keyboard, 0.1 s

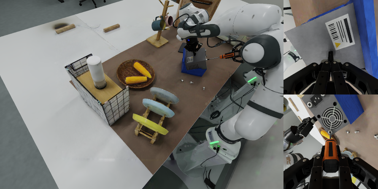R 613 527 686, -84 52 17, 30 69 -66, 25. L 452 611 794, 52 85 -12, -69 50 52, 0. Camera 743, 6 83 55, 100 -8 0

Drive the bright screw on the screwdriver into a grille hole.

R> a1 w1 k3 e2 j1 x25 L> x1
